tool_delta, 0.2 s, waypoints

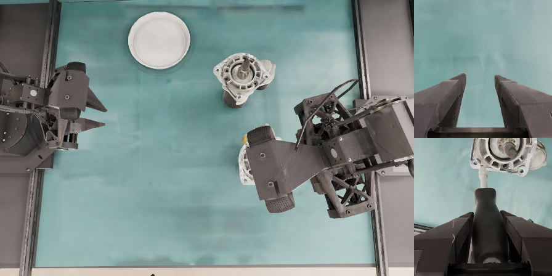R 164 473 57, -4 100 -1, -26 0 97, 22. L -206 627 167, 57 82 0, -1 1 -100, 24. Camera 799, 2 98 19, 100 -2 0

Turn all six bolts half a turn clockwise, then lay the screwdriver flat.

R491518495498502442478 L500500500500500500501
